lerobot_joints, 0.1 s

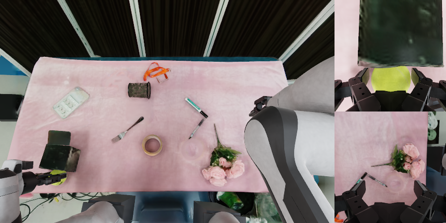R joints 0 -41 -1 -152 0 113 45, 337 -257 319, 2 0 -100, -100 1 -2, 85. L joints 21 -2 42 -169 -44 149 56, 157 460 39, 26 -33 -91, 1 -94 34, 74. Camera 171 -4 849, 36 2 -93, 8 -100 0
{"right_j1.pos": 0.0, "right_j2.pos": -41.1, "right_j3.pos": -1.0, "right_j4.pos": -152.4, "right_j5.pos": -0.5, "right_j6.pos": 112.9, "right_j7.pos": 44.8, "right_grip.pos": 100, "left_j1.pos": 21.1, "left_j2.pos": -2.0, "left_j3.pos": 42.2, "left_j4.pos": -168.7, "left_j5.pos": -44.2, "left_j6.pos": 148.9, "left_j7.pos": 56.3, "left_grip.pos": 87}

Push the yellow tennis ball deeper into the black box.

{"right_j1.pos": 0.0, "right_j2.pos": -41.1, "right_j3.pos": -1.0, "right_j4.pos": -152.4, "right_j5.pos": -0.5, "right_j6.pos": 112.9, "right_j7.pos": 44.8, "right_grip.pos": 100, "left_j1.pos": 24.5, "left_j2.pos": -5.3, "left_j3.pos": 45.7, "left_j4.pos": -171.1, "left_j5.pos": -35.9, "left_j6.pos": 149.2, "left_j7.pos": 55.0, "left_grip.pos": 87}
